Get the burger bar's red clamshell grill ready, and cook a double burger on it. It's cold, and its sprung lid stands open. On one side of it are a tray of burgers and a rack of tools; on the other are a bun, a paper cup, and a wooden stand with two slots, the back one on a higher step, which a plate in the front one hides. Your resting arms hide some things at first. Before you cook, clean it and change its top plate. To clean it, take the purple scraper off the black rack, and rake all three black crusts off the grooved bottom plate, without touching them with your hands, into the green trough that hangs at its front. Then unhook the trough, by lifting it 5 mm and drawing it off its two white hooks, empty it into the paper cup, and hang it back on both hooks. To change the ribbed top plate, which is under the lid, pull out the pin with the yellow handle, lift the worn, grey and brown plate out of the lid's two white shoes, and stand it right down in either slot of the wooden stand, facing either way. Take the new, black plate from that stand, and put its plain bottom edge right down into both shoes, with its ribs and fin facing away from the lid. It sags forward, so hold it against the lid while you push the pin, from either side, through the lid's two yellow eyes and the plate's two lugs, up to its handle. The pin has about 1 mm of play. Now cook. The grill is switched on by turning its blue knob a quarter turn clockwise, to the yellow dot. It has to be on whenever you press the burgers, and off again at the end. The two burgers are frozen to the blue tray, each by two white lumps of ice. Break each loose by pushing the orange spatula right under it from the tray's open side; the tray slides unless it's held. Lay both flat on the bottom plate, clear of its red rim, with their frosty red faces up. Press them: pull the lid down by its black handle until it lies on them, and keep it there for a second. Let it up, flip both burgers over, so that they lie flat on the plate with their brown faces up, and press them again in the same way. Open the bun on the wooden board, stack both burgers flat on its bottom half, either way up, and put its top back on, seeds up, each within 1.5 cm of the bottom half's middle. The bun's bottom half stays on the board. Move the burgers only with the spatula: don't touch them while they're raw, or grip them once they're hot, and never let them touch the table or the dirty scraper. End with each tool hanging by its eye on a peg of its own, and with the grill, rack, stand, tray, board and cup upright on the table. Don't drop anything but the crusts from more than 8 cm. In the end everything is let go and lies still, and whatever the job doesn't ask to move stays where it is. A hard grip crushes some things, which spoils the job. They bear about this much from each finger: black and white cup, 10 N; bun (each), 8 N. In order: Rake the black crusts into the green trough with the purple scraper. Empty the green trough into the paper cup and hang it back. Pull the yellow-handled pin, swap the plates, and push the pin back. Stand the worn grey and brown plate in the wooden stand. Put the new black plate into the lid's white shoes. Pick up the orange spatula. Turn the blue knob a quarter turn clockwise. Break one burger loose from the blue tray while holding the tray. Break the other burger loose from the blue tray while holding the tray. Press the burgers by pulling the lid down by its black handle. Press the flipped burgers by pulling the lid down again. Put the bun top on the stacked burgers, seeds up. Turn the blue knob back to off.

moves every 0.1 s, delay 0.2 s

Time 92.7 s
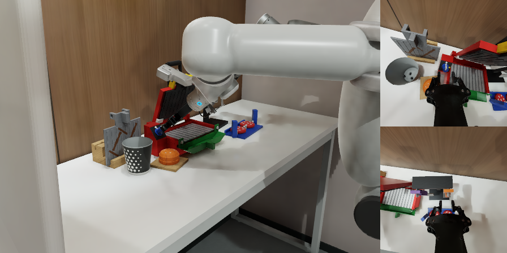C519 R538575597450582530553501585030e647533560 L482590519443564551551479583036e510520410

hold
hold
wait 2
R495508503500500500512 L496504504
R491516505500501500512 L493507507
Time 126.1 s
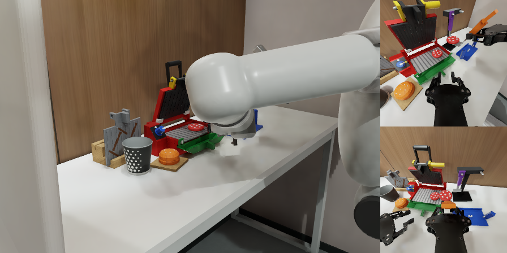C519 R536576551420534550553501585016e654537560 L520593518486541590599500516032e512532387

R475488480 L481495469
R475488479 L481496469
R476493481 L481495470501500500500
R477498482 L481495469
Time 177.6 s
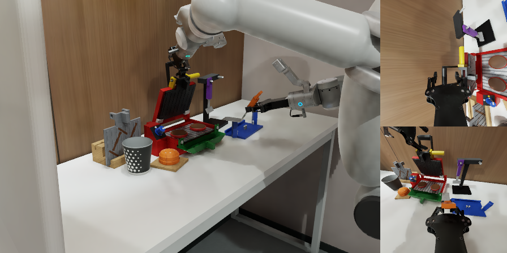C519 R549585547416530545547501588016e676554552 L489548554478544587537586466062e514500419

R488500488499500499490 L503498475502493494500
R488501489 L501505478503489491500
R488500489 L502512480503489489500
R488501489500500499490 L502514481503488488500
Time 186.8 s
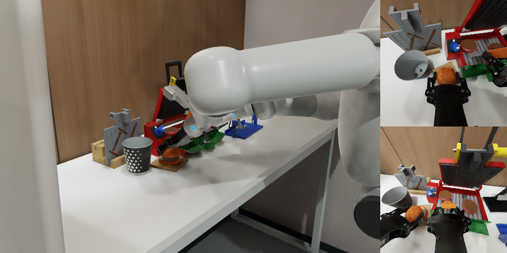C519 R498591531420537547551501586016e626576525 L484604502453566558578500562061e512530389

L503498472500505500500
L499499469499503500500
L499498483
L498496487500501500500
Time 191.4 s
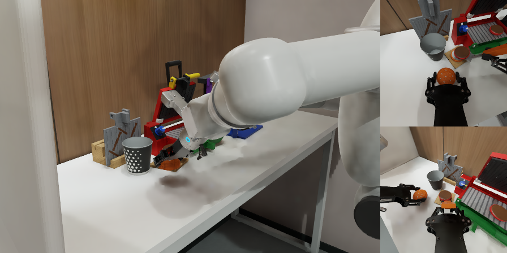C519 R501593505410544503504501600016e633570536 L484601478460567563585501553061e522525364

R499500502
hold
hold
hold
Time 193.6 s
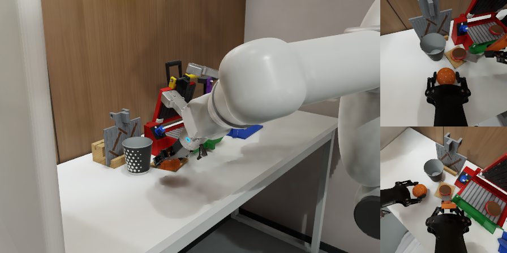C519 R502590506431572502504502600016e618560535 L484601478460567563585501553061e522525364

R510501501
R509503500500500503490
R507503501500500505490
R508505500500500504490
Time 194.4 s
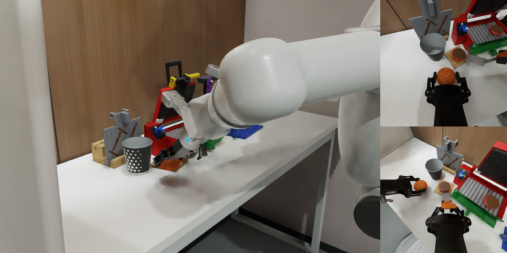C519 R510591506422563502504501600016e629562542 L484601478460567563585501553061e522525364

R502502500
hold
hold
hold
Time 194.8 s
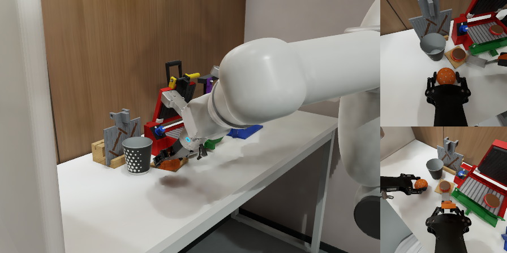C519 R511591506421561502503501600016e633563542 L484601478460567563585501553061e522525364

hold
R515497499501505502490
R529493498502510504490
R534493494501510505490
R534492497501511506490
R536493499501513506490
R528496498501510504490
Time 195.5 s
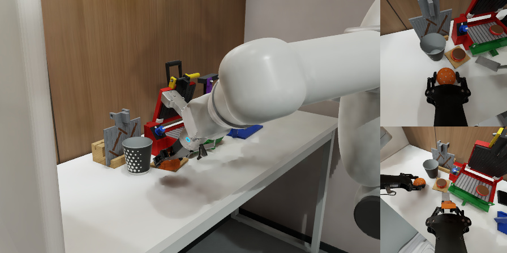C519 R522588506418556515517499598016e639568541 L484601478460567563585501553061e522525364

R520499509501510504490
R517499524502514506490
R510504531502514506490e516514489
R501507532501512504490e512514487
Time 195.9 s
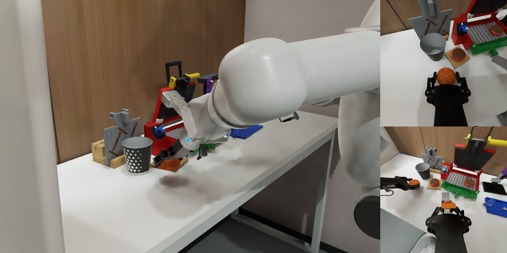C519 R532586509418548531535499594016e645574538 L484601478460567563585501553061e522525364

R498509532500512503490
R498504519500507502490
R498503515501505502490
R497502518501506502490e504510489
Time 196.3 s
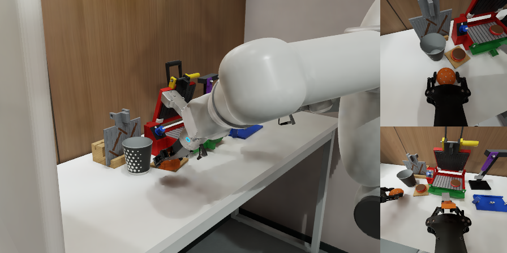C519 R533588522422542545550500586016e650578534 L484601478460567563585501553061e522525364

R497504517501505501490e505512485
R498505512499504501490
R499503511500504501490
R499501509500503501490
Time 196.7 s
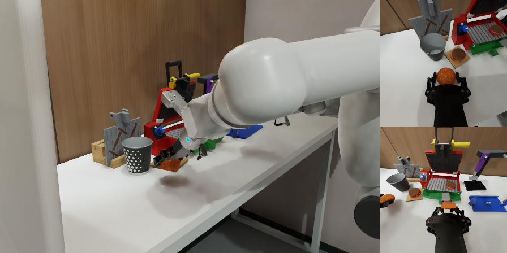C519 R532589528424540551556500583016e651580531 L484601478460567563585501553061e522525364

R499501508500503501490e503509487
R499502508e504511484
R499505506499502501490
R499502508500503501490
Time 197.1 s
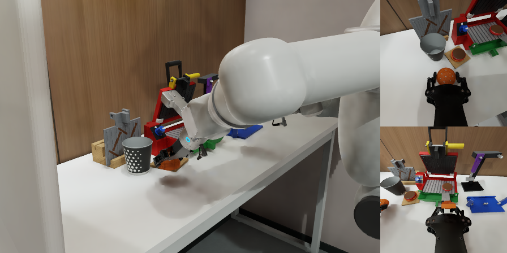C519 R532589532425538555559501580016e651582529 L484601478460567563585501553061e522525364

R499501505
R500500502e501504493
Re501504493
hold
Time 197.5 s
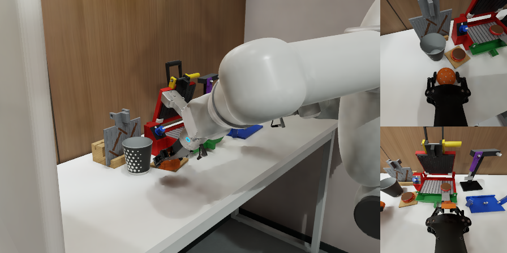C519 R532590534427537557561501579016e652584526 L484601478460567563585501553061e522525364

hold
hold
R496502502
R493506505
R490504509
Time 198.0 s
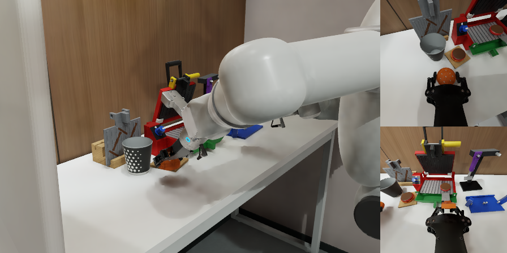C519 R532590534427538557562501579016e652584525 L484601478460567563585501553061e522525364

R487501511e494503494
R485499512e492503492
R487501512
R487501512
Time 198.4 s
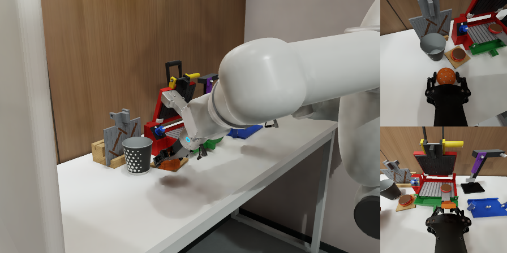C519 R527591537426537556561501579016e649584524 L484601478460567563585501553061e522525364

R485500512
R485500512
R485499512
R492499507
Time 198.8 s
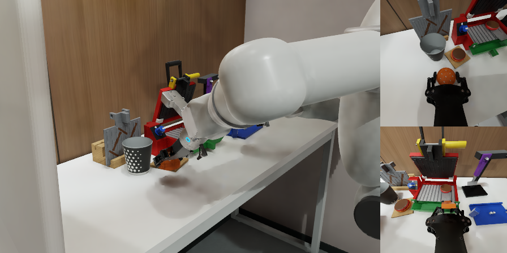C519 R521592542427538557561501579016e645584524 L484601478460567563585501553061e522525364

R493499506
R491500507
R491499508
R495499505
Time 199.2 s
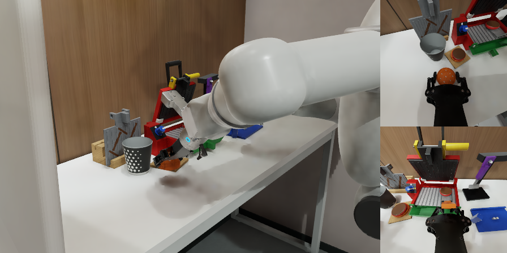C519 R517592545427538557561501579016e642583525 L484601478460567563585501553061e522525364

R496500504
R495500504
R494499505
R493499505
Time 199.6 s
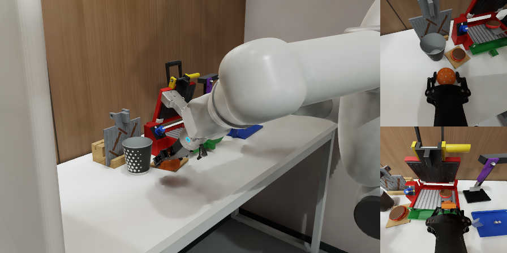C519 R515592547427538557562501579016e640582525 L484601478460567563585501553061e522525364

R494500505
R496500503
R499500502
hold
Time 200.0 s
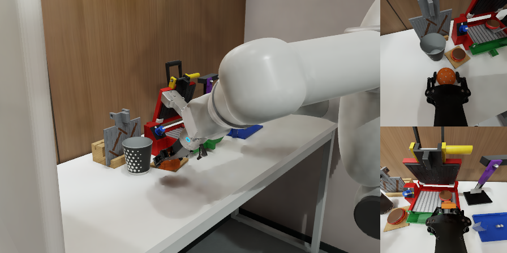C519 R513591548427538557562501579016e639581526 L484601478460567563585501553061e522525364

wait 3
R505495496503499504490
R511491492506499508490
R504484478504491504490
R494475466501483499490
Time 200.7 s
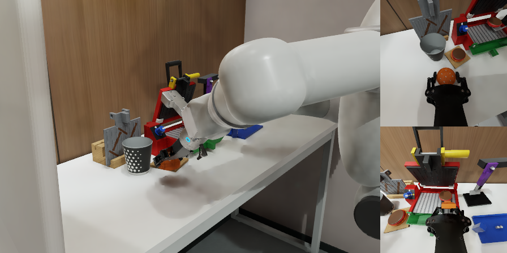C519 R514589548425532558561502579016e640581526 L484601478460567563585501553061e522525364

R488468464500483499490
R488472464500485499490
R488480465500489499490
R487485465500492500490
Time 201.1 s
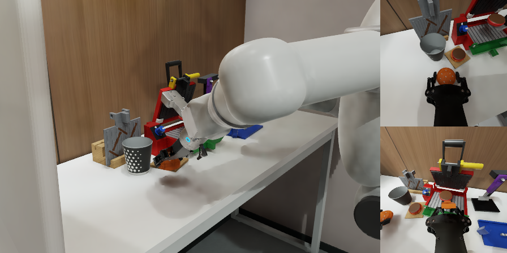C519 R511581535415532541544501590016e642579530 L484601478460567563585501553061e522525364

R488489465500493500490
R488493466500493499490
R487495465499493498490
R488497468499494499490
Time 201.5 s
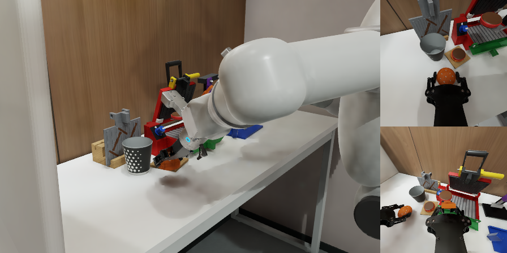C519 R506575521411533531533500595016e636578529 L484601478460567563585501553061e522525364

R492505472500492499490
R495515475500489498490e499494508
R500522487500490498490e508494515
R504523497501492498490
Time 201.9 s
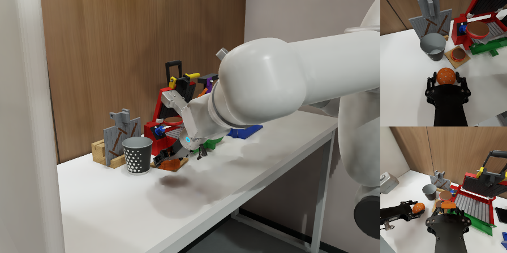C519 R502576508408535519521501598016e632577527 L484601478460567563585501553061e522525364

R505521501501494498490
R504516501500495499490
R503513501500495499490
R502510501501497499490
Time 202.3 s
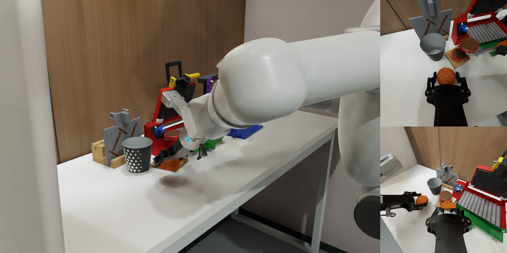C519 R503584505407537508510501600016e635575532 L484601478460567563585501553061e522525364

R500508501501499497490
R499508500500498495490
R497506500500498494490
R497505501500499494490
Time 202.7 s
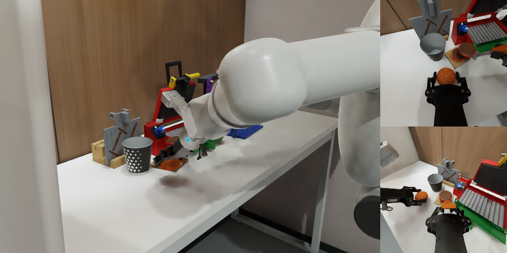C519 R504588506408540505505501600016e637574534 L484601478460567563585501553061e522525364

R497505500500499494490
R498503501500499497490
hold
hold
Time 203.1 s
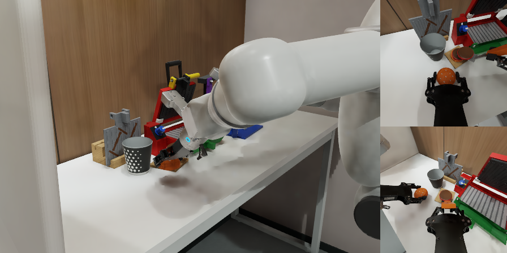C519 R503591505412548502503501600016e634573534 L484601478460567563585501553061e522525364

hold
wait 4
Re497489510
Re494478519
Re492472522
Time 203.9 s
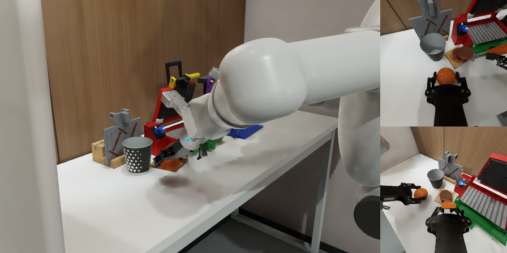C519 R503591505412548502503501600016e633572535 L484601478460567563585501553061e522525364

Re493475518
R501502502
R501503502
R501502502
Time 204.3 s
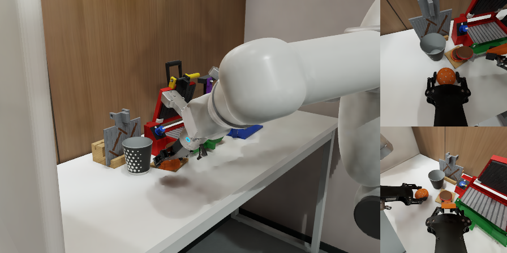C519 R502590505412547502502500600016e632565540 L484601478460567563585501553061e522525364

hold
hold
hold
hold
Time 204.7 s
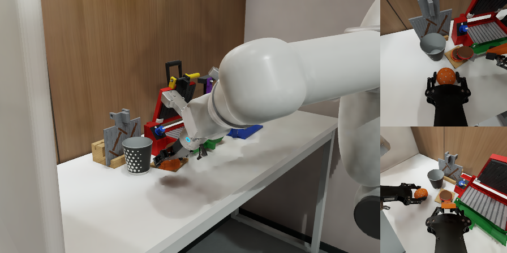C519 R502590506412547502503501600016e631563542 L484601478460567563585501553061e522525364

hold
hold
hold
R497502501500500496490
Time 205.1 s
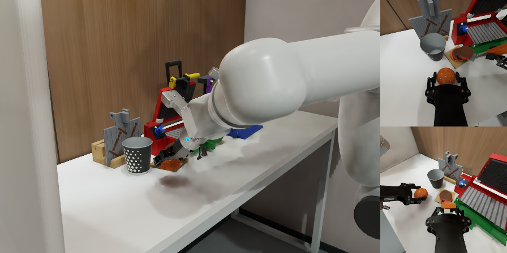C519 R503591506412548502503501600016e631562542 L484601478460567563585501553061e522525364

R495503502499501491490
R493497501499501491490
R494496501500500492490
R495496501500500492490
R495497500500500492490
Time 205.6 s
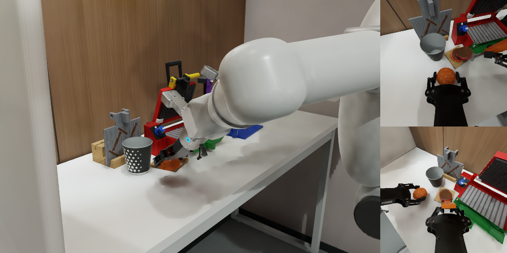C519 R501590506418557502504501600016e626560541 L484601478460567563585501553061e522525364

R495497500500500493490
R495497500500500493490
R497498500500500494490
R499499500500500496490
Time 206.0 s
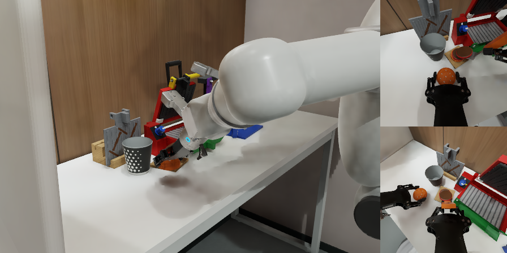C519 R499589506424565502504501600016e620557539 L484601478460567563585501553061e522525364

R504499500500500495490
R508499500500500494490
R513499499500500495490
R516499499500500497490e506493510
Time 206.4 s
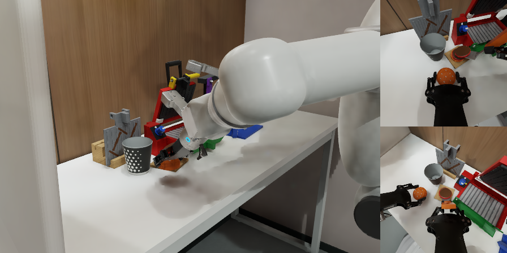C519 R500588506429571502504501600016e618555539 L484601478460567563585501553061e522525364

R518500498500499501490e514496514
R517501500501499503490
R515502499500500504490
R510502499
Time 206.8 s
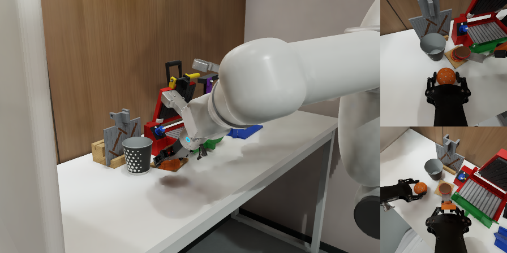C519 R506587506430572502504501600016e620554542 L484601478460567563585501553061e522525364

R508503499500500503490
R507502499500500505490
R509504498500499504490
R508504498500499504490
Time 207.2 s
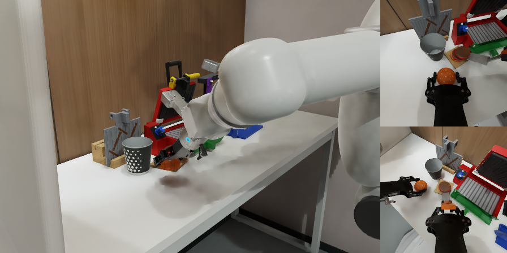C519 R510588506426568503505501600016e626556544 L484601478460567563585501553061e522525364

R507503499500500505490
R507504499500500504490
R505503498
R502501498
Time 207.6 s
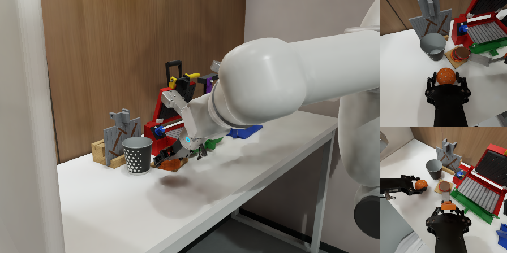C519 R512588506422562503504501600016e631558545 L484601478460567563585501553061e522525364

hold
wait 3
R513499507499497504490
R525498514499494509490
R527502518500496508490
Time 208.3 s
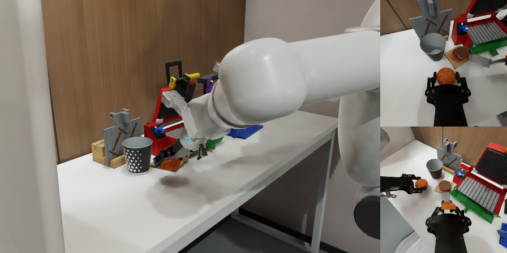C519 R514588506420561501503502600016e635559546 L484601478460567563585501553061e522525364

R525504516500494509490
R524503517499492512490
R508512513499493512490
R489517503499493511490
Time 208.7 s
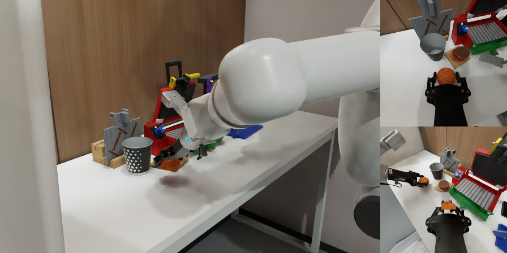C519 R523587512412547493493502600016e651557552 L484601478460567563585501553061e522525364

R481519498499494508490
R481516497500497505490
R485511496500498503490
R490505497
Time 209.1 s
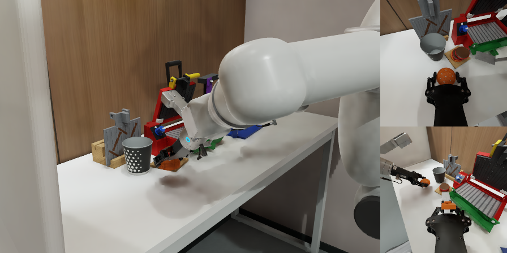C519 R519592513407533484483501599016e656558552 L484601478460567563585501553061e522525364

R493502499
R493500498
R493500498
R493500498
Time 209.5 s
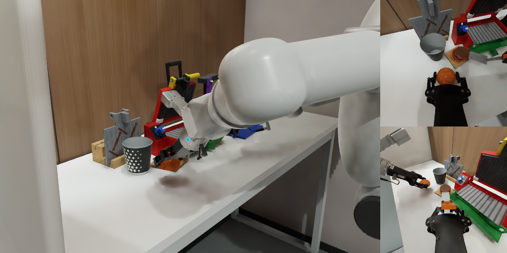C519 R515594512407531482482501598016e652560550 L484601478460567563585501553061e522525364

R493501498
R498500500
R504499503
R507499504
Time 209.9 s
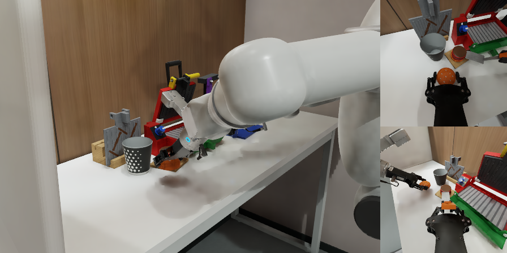C519 R513594511407531482482501598016e650561550 L484601478460567563585501553061e522525364

R507499503
R504499502
hold
hold
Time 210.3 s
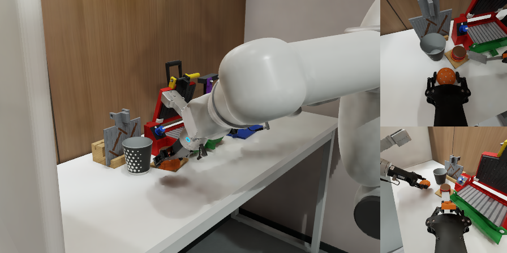C519 R515594512407532482482501598016e652560550 L484601478460567563585501553061e522525364

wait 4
R509493510499503497490 L504495505
R518487520499507494490 L508490510500499500500
R521482525500508494490 L511487514501499500500
R521481523499507494490 L512487515
